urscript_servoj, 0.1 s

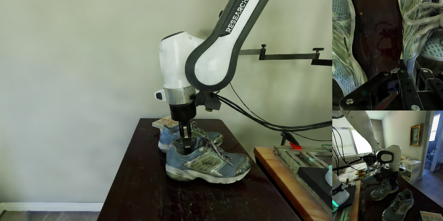R joints 8 13 -20 -140 -3 145 -11, 435 -110 75, -15 -7 -99, -5 100 -6, 14. Camera 465 387 377, 8 -94 -33, -100 -8 0
servoj([0.1407, 0.2336, -0.3450, -2.4478, -0.0450, 2.5387, -0.1958])
rq_move(215)

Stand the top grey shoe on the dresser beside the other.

servoj([0.1264, 0.2557, -0.3267, -2.4456, 0.0071, 2.5728, -0.2189])
rq_move(254)
